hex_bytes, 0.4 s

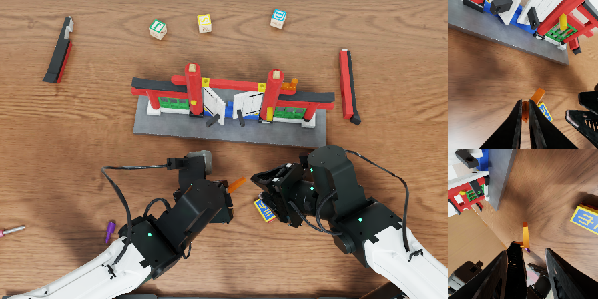R 81 775 200, -68 65 35, 36 71 -61, 43. L 7 790 206, 42 67 61, 87 -50 -6, 10. Camera 885, 1 94 33, 100 -1 0

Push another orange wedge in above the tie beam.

8008008008008008008528008008008008007F7FFF
